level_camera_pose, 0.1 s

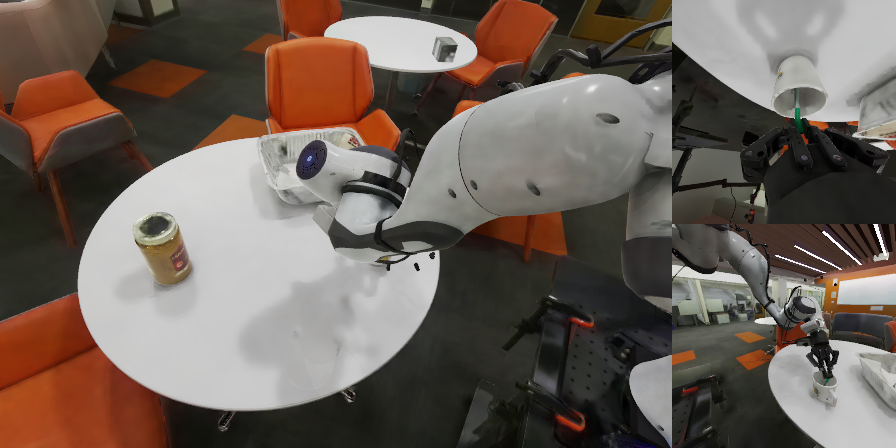R 168 590 600, 55 74 38, -57 0 82, 17. Camera 707, 5 71 70, 100 -7 0
R542647400555574538443500582017

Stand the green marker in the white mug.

R542647400555574538443500582006
